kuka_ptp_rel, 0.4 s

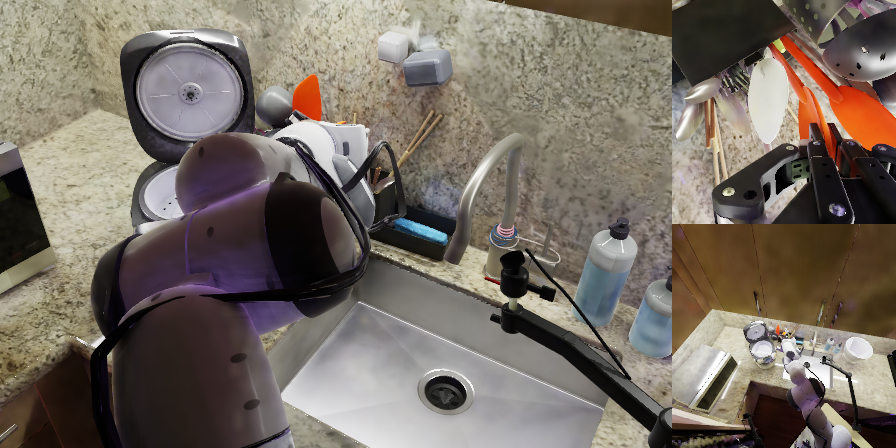R joints -4 49 -31 -88 -14 199 75, 813 -378 410, 78 -47 -41, 62 53 58, 10. Camera -112 13 1004, 72 -32 -62, -41 -91 0

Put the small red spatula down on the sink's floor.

PTP_REL {A1 -0.44, A2 -8.59, A3 1.73, A4 -3.57, A5 -3.14, A6 -3.93, A7 -1.46}
GRIP(0.4)
